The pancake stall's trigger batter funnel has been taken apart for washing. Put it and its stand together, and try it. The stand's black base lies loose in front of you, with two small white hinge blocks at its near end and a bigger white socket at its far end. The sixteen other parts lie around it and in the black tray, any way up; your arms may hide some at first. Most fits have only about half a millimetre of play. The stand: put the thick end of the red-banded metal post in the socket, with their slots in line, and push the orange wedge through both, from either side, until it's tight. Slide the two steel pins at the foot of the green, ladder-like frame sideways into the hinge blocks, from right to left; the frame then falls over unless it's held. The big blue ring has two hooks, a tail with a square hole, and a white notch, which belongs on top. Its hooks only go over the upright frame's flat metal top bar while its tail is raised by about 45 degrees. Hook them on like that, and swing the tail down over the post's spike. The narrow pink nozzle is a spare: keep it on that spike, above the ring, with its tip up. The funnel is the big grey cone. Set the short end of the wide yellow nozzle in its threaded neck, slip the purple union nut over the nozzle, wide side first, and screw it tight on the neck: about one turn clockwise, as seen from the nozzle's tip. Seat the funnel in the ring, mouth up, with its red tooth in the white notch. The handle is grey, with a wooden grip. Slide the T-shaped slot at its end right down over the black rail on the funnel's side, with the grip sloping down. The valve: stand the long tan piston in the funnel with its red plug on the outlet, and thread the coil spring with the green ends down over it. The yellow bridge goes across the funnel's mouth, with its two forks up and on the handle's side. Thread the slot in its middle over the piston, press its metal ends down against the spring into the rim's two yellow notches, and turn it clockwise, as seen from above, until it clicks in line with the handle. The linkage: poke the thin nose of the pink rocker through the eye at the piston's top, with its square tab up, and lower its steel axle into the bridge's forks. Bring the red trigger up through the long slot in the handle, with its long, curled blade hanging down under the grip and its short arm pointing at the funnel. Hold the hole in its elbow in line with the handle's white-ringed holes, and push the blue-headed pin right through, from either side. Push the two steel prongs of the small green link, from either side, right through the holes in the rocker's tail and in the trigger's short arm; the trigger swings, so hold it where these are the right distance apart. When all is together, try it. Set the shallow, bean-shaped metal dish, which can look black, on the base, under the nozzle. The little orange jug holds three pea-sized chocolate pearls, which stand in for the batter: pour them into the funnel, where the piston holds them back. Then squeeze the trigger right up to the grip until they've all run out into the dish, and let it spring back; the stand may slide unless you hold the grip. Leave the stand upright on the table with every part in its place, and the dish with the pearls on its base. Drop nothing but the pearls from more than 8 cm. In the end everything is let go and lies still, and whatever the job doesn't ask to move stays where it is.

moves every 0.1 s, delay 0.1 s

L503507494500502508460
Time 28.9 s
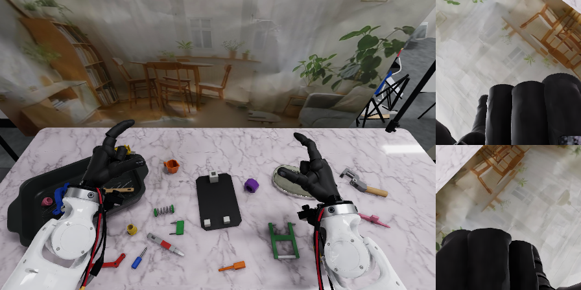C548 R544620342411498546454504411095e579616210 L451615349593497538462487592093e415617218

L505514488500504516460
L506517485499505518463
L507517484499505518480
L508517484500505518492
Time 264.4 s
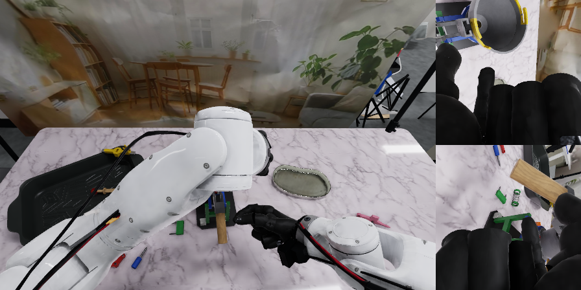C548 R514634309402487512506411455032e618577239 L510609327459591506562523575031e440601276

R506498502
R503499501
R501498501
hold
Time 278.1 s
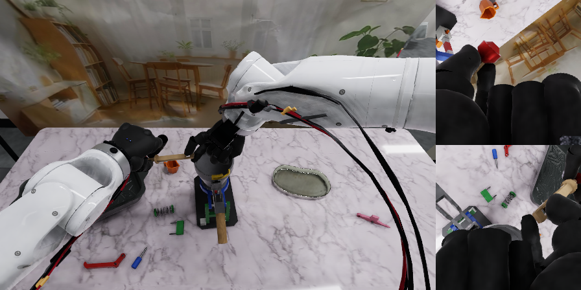C548 R485608337406531484472407477018e579534289 L461615340526595519503479598007e392600240

R497500502500500500486e489485500
R500501504501500499489
R501501503
R501501502
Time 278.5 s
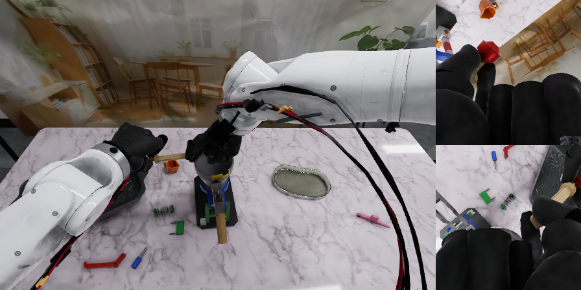C548 R483608337406531483473406478005e576531289 L461615340526595519503479598007e392600240

R501500502
R501500502
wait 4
L500500500500500499514
L500500500500500499510
hold
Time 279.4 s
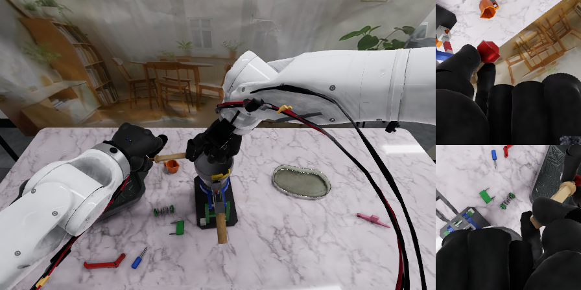C548 R484608338406532484472407477005e576531289 L461615340527594519503479598010e392600239

hold
hold
hold
L498500500500500500514
L496499500500500500514
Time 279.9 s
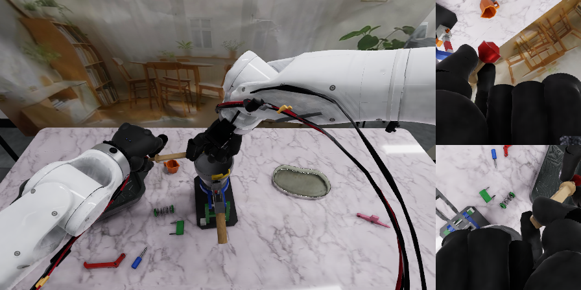C548 R484608338406532484472407477005e576531289 L461615340527594519503479598016e392600239

L494499500501500500507
L494498500
L497485497
L500469494
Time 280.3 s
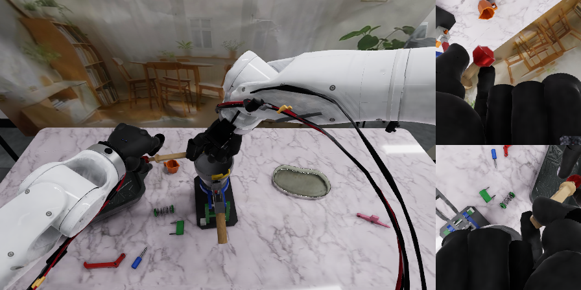C548 R484608338406532484472407477005e576531289 L459613340527594519503480598021e391599239

L501460493
L500460494
L500475497
L500490500
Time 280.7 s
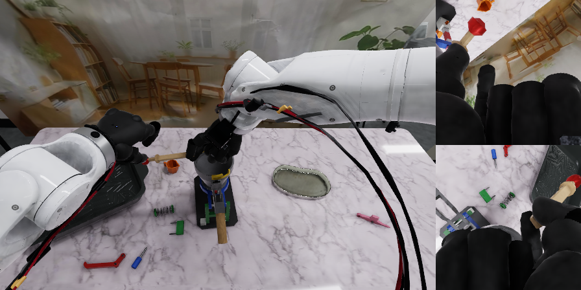C548 R484608338406532484472407477005e576531289 L460600337527594520503478598021e390597241

hold
hold
R508492501504495497500
R516483502508489494500
R520477504510486493500
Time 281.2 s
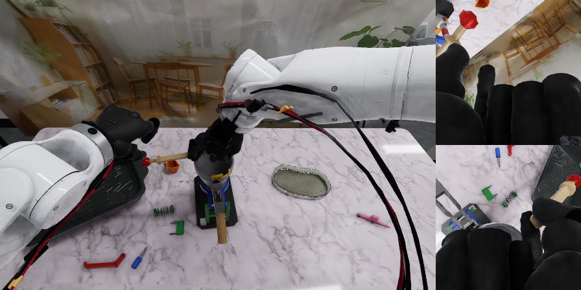C548 R487605338409536478471409470005e577528287 L460600337527594520503478598021e390597242

R520477504510486493500e499469487
R519478504511487493500e497468486
R520479504511486492500
R519482503510486493500
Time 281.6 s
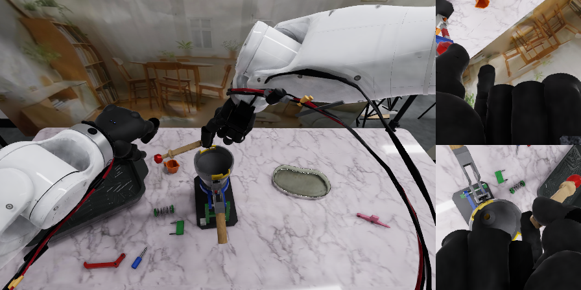C548 R495596339420549466471418450005e577518283 L460600337527594520503478598021e390597242

R517483504510487493500
R516486503510487493500
R515487503511486493500
R513491503510486493500
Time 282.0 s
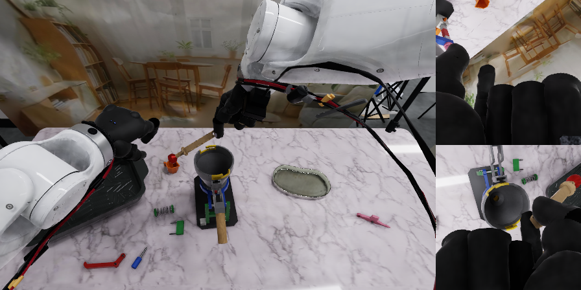C548 R501591341433562459475430433005e577512279 L460600337527594520503478598021e390597242

R512493503510486493500
R511496503510486493500
R510497502510486493500
R508498502510486493500
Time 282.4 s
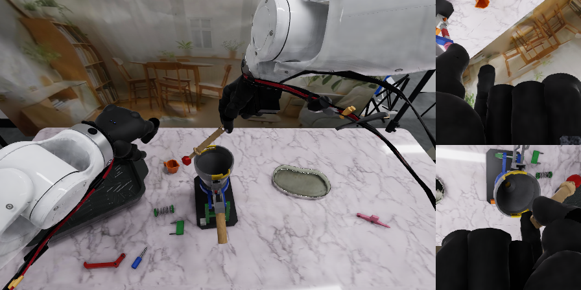C548 R505589342448574457485443419005e578508276 L460600337527594520503478598021e390597242

R507498502510486493500
R505498502510487493500
R504499502511486493500
R501500502511486492500
